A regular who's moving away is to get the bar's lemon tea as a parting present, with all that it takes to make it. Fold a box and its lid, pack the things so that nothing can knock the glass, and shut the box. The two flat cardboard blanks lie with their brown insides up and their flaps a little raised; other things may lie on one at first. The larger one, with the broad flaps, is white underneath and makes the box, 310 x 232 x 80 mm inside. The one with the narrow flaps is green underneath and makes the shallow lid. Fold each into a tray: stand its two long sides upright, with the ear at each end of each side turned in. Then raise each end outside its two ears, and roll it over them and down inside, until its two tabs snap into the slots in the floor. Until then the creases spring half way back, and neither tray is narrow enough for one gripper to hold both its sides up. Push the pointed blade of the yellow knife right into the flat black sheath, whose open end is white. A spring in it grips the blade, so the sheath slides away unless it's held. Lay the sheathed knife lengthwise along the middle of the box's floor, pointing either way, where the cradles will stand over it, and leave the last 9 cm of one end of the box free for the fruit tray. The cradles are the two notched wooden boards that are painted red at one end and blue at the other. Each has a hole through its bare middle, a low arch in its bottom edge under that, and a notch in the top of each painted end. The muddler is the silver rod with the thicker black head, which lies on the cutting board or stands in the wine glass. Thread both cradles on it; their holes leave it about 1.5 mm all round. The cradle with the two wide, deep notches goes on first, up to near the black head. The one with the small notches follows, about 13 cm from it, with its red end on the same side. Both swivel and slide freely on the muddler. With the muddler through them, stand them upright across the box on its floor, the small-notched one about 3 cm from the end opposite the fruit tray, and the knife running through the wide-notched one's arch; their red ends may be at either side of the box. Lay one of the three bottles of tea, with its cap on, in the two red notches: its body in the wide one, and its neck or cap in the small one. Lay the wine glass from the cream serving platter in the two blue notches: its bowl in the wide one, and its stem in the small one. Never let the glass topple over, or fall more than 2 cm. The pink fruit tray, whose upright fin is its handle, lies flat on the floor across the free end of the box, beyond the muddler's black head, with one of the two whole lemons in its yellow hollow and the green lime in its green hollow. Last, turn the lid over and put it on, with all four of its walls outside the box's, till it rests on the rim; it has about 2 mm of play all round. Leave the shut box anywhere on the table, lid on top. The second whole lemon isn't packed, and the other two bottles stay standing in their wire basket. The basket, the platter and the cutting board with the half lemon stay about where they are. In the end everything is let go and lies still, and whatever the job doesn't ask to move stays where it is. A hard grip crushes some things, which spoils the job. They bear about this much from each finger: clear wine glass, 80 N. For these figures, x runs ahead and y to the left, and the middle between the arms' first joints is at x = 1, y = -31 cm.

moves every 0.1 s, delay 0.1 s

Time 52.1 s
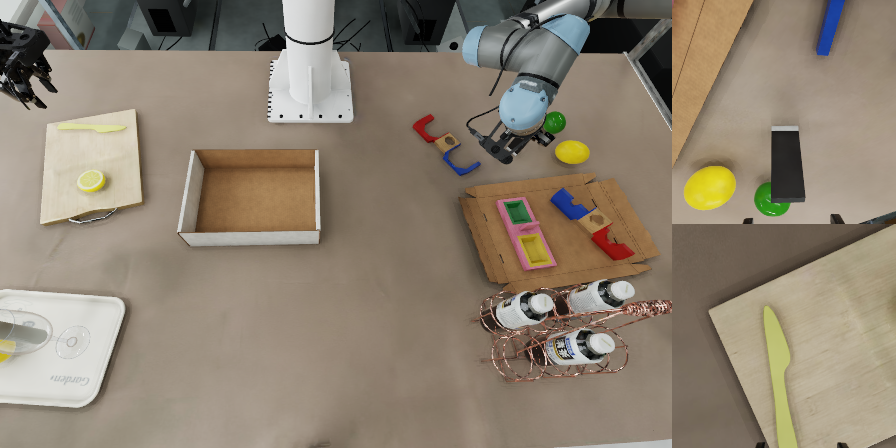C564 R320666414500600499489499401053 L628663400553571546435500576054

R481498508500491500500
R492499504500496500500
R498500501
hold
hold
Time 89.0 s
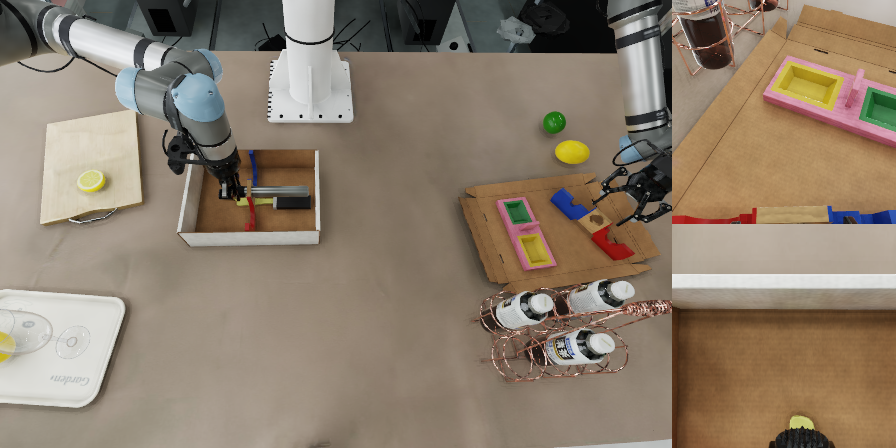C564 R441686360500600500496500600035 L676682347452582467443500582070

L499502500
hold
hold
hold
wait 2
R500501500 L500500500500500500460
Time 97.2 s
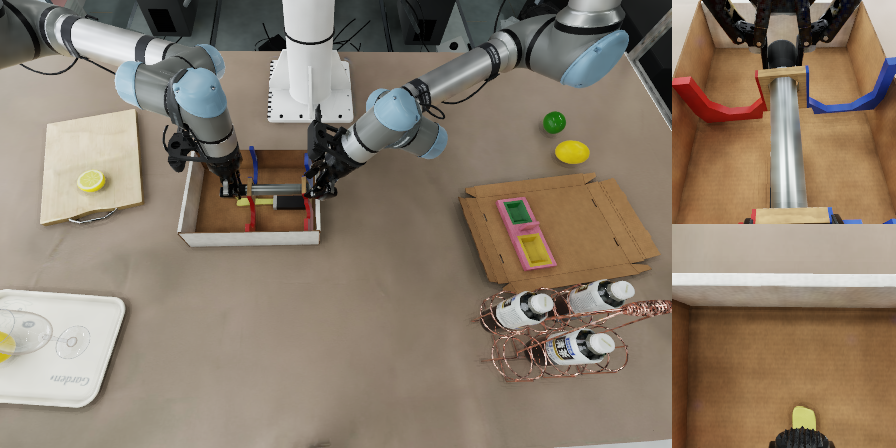C564 R443683359499600500495500600035 L486679361443582498496499600054

R502511501 L500510500
R501507501 L500507500
R500504501 L500504500
R500502501
R501502501
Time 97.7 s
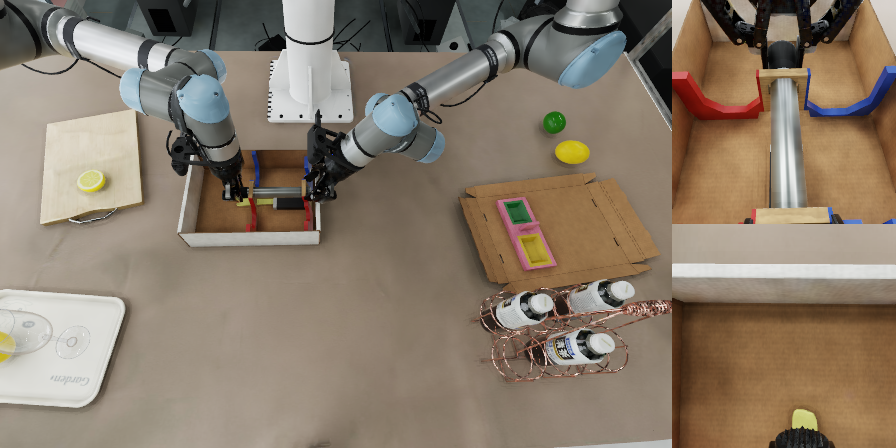C564 R443686359499600500495500600035 L486682361443582498496500600054

hold
hold
hold
hold
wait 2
R500496500500500500516 L502495500500500500534
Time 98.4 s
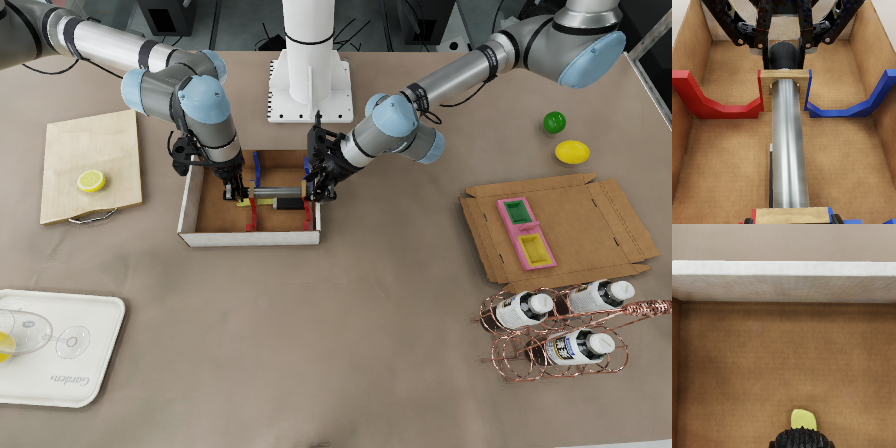C564 R443687359499600500495500600035 L486682361443582498496499600054

R500494500500500500516 L504492500500500500534
R498483499500499500516 L513479501500500500534
R498472498500498501516 L523467501500499500534
R493461494500496502511 L529456499500499500531
R489454491499494504500 L531448499499499500515
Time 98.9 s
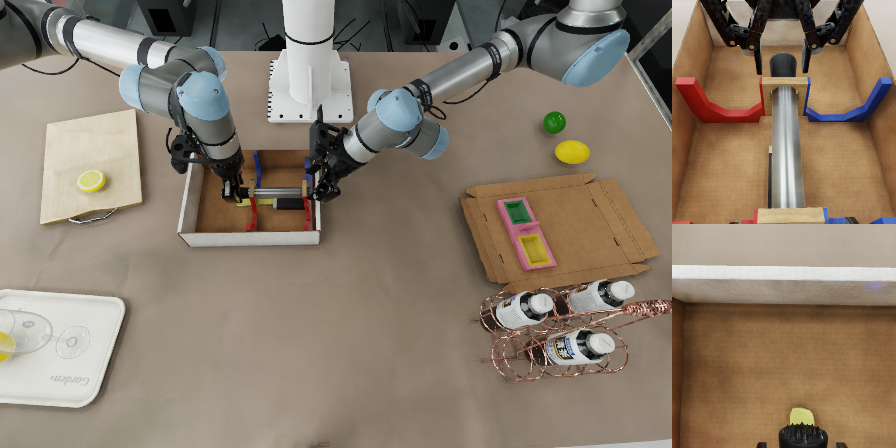C564 R443684359499600500494500600051 L488678361443582498496499600080

R480452485498491507500 L527454496499496501500
R473453480497487510500 L523461493499494502500
R460467470496481516500 L526475487499490503500
R450480462495476520500 L531486483499486505500
R443490456493472523500 L535493479498484505500
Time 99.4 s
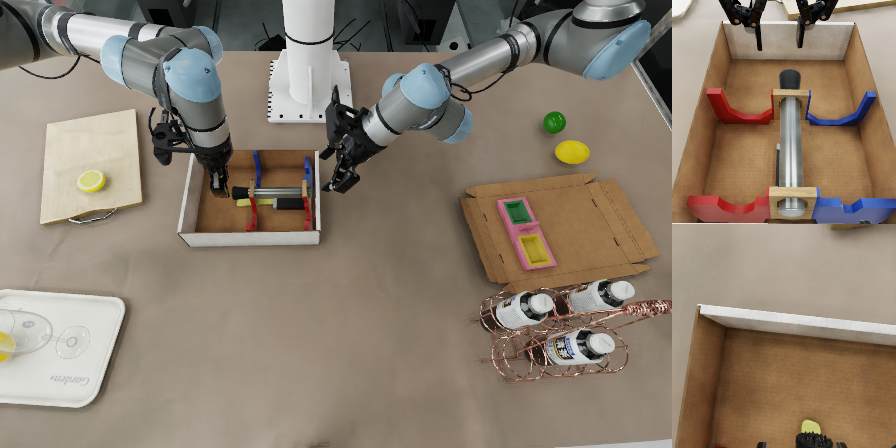C564 R436671355490599497483501599051 L495665360442581495491500600087

R439494453492470524500 L537497478498482506500
R437497452491470524500 L544499474498479507500
R436499451490469524500 L550500471497476508500
R435500451488470524500 L566500462496469511500
R436500451486470523500 L580499454495463513500
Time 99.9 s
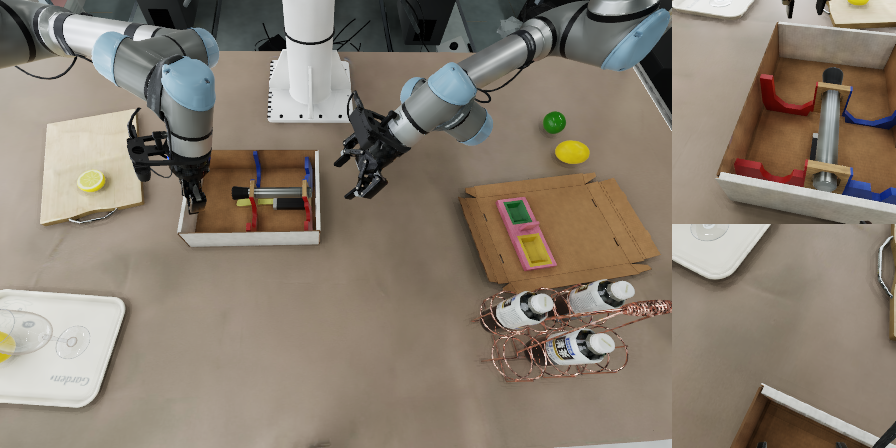C564 R419670341470594482453502588051 L507664353439577481472501596087

R437500451484470521500 L591499448493458514500
R438500452483469520500 L598498445491455514500
R439499452482469519500 L600497445489454514500
R440499453481469518500 L601497445488454513500
R440499453479470516500 L601497446487454511500
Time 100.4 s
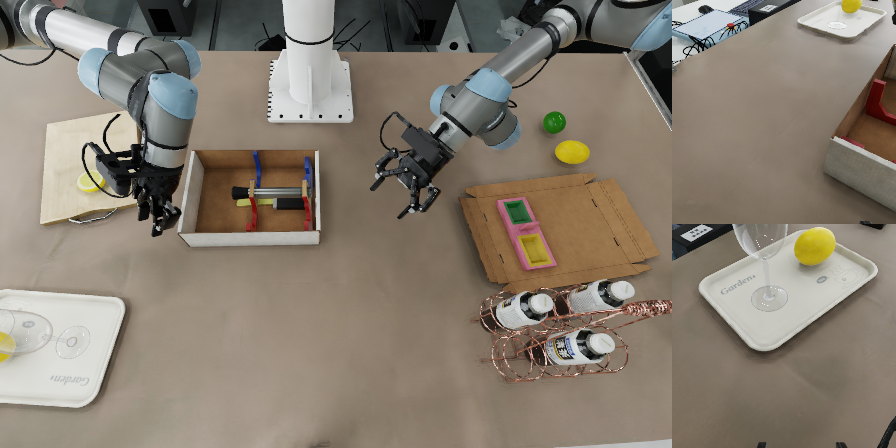C564 R400670326460581456427502569051 L533664338444566450434501575087

R440499453478470515500 L600499448486454510500
R440499454478470513500 L601500448485454508500
R441499455478471512500 L600499449485455507500
R443499457478472511500 L600499450484455505500
R444499459478474509500 L599500451484456504500
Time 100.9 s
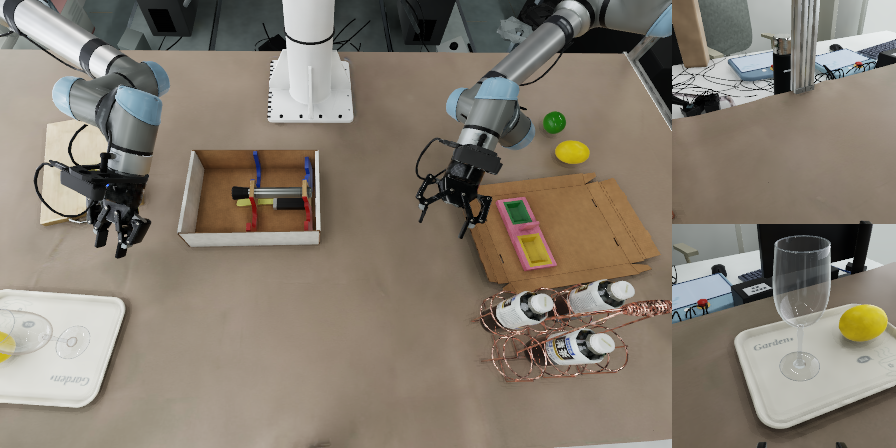C564 R381671310470560426408502539051 L565662320473550418405501531087

R451498465481478507500 L594500454485458502500
R458498471484481506500 L588500457485461501500
R466498478487485504500 L573499464488468500500
R472498482489488504500 L559498471490474499500
R480498488493492502500 L538499482493484499500
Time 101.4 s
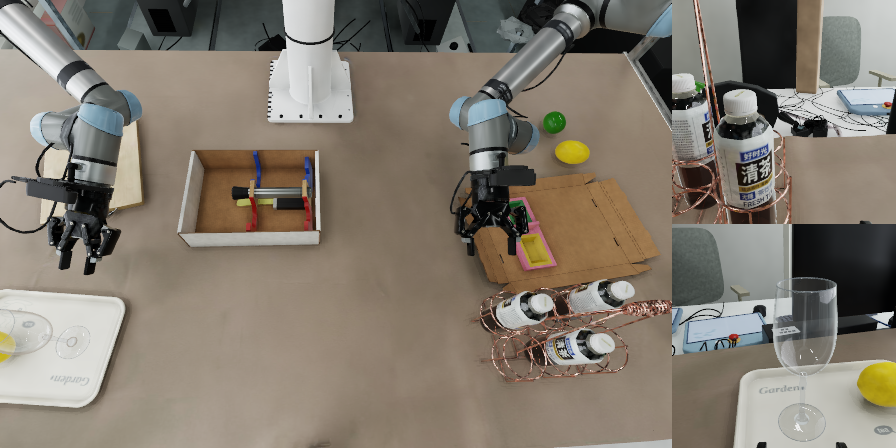C564 R369671301484544412402501518051 L590663307508537408400500491087

R487498492495495502500 L521499490496491499500
R492499496498498501500 L511500496498496500500
R495499498 L505500498
R496499499 L503500499
R497499499 L503500499
